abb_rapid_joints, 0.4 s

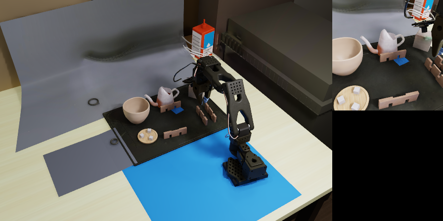R joints -4 35 -34 88 -73, 255 8 50, 1 -1 -100, -31 95 -1, 15. Camera -517 393 758, 71 -23 -66, -31 -95 0
MoveAbsJ [-3.8,35.0,-33.8,88.1,-73.2], vmax, fine, tool0;
g_MoveTo 14.8;

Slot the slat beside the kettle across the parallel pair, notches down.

MoveAbsJ [-6.6,32.9,-35.2,85.6,-61.5], vmax, fine, tool0;
g_MoveTo 13.8;
